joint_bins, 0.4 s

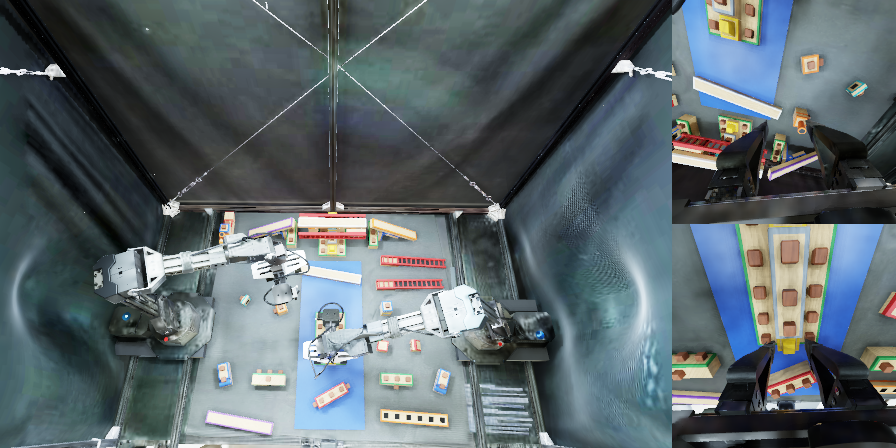R joints 10 30 -6 0 65 100, -92 -1 46, 1 0 -100, 1 -100 0, 38. L joints 20 -1 19 0 66 94, 132 133 148, 2 -10 -99, -26 96 -10, 51. Camera -248 -11 1233, 45 0 -89, 1 -100 1

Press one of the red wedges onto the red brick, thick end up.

129 84 172 124 133 79 204 76 129 134 129 119 135 201
